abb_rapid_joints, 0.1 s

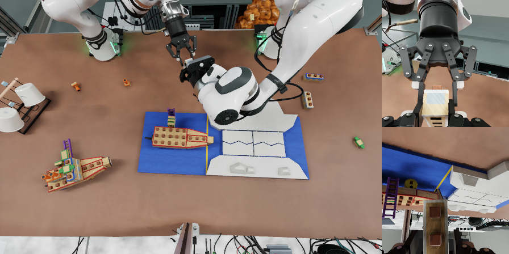R joints 41 -6 29 -138 -83 145 -62, 291 1 271, 75 30 -59, -36 93 1, 48. L joints -1 46 -50 -83 -25 88 115, 324 14 295, -86 -31 -40, -34 94 1, 32. Camera 826 30 936, -33 -2 -94, 0 100 -2
T_ROB_R: MoveAbsJ [40.9,-5.6,28.6,-137.6,-82.9,144.7,-62.2], vmax, fine, tool0;
T_ROB_R: g_MoveTo 48.0;
T_ROB_L: MoveAbsJ [-1.3,46.2,-50.0,-83.3,-25.2,87.8,114.8], vmax, fine, tool0;
T_ROB_L: g_MoveTo 32.0;

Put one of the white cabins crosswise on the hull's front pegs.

T_ROB_R: MoveAbsJ [40.6,-5.6,29.1,-137.6,-83.0,144.4,-62.0], vmax, fine, tool0;
T_ROB_R: g_MoveTo 48.2;
T_ROB_L: MoveAbsJ [-1.3,46.2,-50.0,-83.4,-25.2,87.8,114.8], vmax, fine, tool0;
T_ROB_L: g_MoveTo 0.0;
